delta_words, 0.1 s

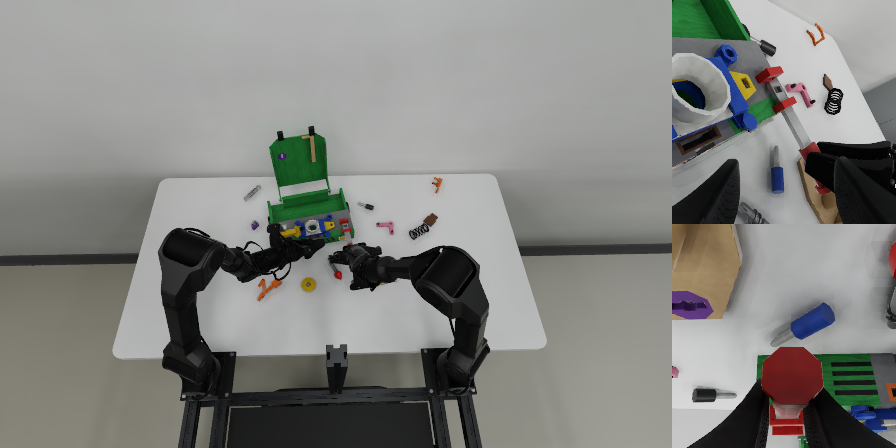R 51 934 452, -14 77 63, -98 -1 -19, 18. L -56 899 456, 78 37 51, 58 -73 -36, 49. Camera 991, 1 87 50, 100 -1 0

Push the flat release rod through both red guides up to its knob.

R left 1 away 8 ccw 1 close 18 L right 0 open 1
